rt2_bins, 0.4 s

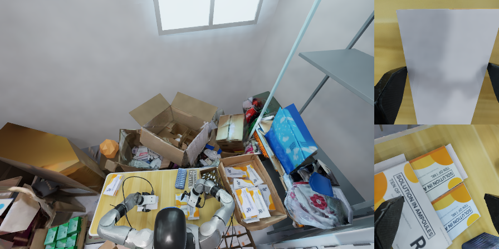R 203 -53 93, -35 53 -77, 48 81 33, 81. L 228 194 71, 6 -34 -94, -100 3 -8, 75. Camera -49 -63 1125, 67 -3 -74, -7 -100 -3

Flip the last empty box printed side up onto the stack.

0 129 133 134 143 146 114 0 124 115 140 98 125 128 53
